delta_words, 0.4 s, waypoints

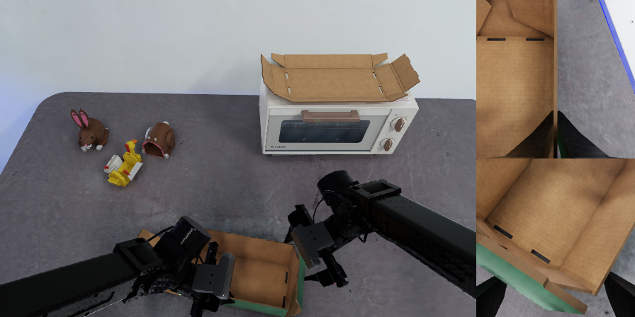R 127 677 261, -49 87 -10, -37 -11 92, 79. L -13 684 182, 62 78 -8, -19 4 -98, 2. Camera 739, 1 79 62, 100 -1 0

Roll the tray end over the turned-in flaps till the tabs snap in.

R left 4 near 11 tipnear 3 close 1 L right 1 down 2 away 7 tipaway 2 ccw 1 tipleft 1 close 2
